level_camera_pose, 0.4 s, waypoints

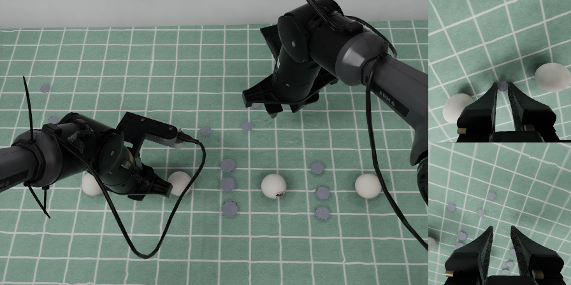R 89 617 392, -3 99 13, 96 0 28, 32. L -154 675 280, 5 99 15, 94 1 -35, 18. Camera 689, -4 88 47, 100 4 0
R522654348497599513596500528032 L462669320505599515594501465018

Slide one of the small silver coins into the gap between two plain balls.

R522655348496599514596500528032 L461670312504599513593501463013
